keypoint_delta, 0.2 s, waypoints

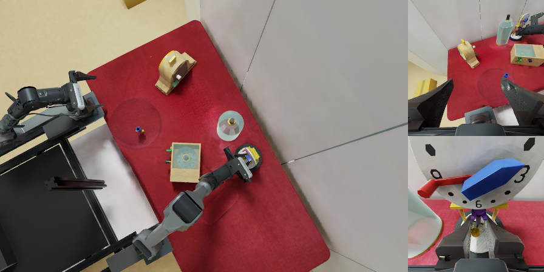R 188 1340 126, 76 44 47, 53 0 -85, 22. L -397 1133 349, 77 57 29, 26 13 -96, 100. Camera 1397, 0 99 16, 100 0 0

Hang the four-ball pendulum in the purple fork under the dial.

R481499489497501505502501497 L500500500500500500500500500
